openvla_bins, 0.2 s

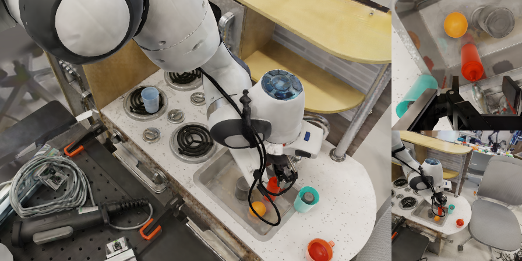R 193 105 899, 13 54 83, -39 -74 54, 57. Camera 856, 0 -58 -82

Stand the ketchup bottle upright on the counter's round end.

131 129 127 128 128 128 164
